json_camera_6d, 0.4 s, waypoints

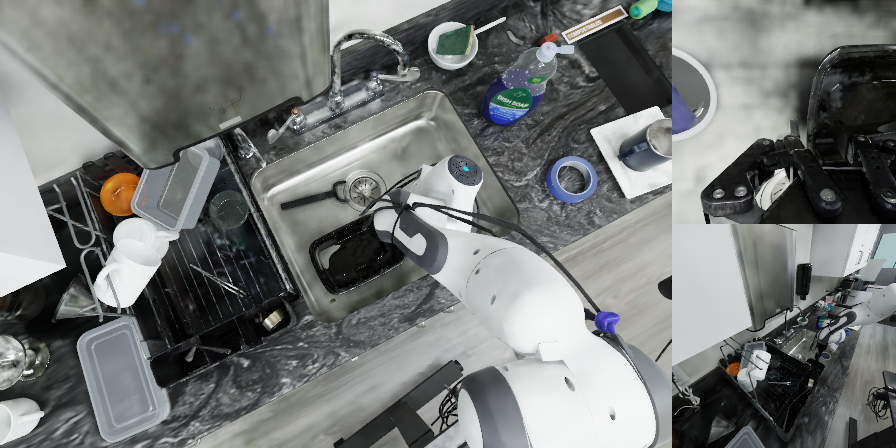R 148 17 1088, -23 33 91, -86 36 -35, 40. Camera 975, 0 -23 -97
{"arm": {"position": [0.148, 0.017, 1.088], "rotation": [0.448, 0.871, -0.200, -0.863, 0.364, -0.350], "gripper": 0.040}}

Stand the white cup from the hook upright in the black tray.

{"arm": {"position": [0.126, -0.006, 0.956], "rotation": [0.357, 0.886, -0.295, -0.893, 0.230, -0.388], "gripper": 0.056}}
